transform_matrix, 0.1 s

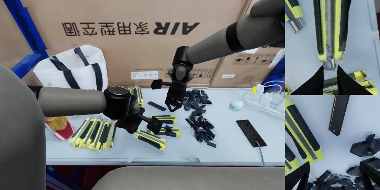R 484 -86 66, 0 -1 -100, 93 -36 0, 75. L 353 98 62, 0 2 -100, -92 40 1, 18. Base. Camera 66 60 550, 70 -1 -72, 0 -100 1
right matrix: 0.357 0.934 -0.004 0.484 0.934 -0.357 -0.011 -0.086 -0.012 0.001 -1.000 0.066; gripper: 0.075
left matrix: -0.396 -0.918 0.002 0.353 -0.918 0.396 0.020 0.098 -0.020 0.006 -1.000 0.062; gripper: 0.018
base: 0.000 0.000 0.000

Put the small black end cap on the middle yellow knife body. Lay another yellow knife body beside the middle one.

right matrix: 0.274 0.962 0.000 0.506 0.962 -0.274 0.006 -0.089 0.005 -0.001 -1.000 0.068; gripper: 0.084
left matrix: -0.321 -0.947 0.003 0.346 -0.947 0.321 0.021 0.084 -0.021 0.004 -1.000 0.061; gripper: 0.000
base: 0.000 0.000 -0.001
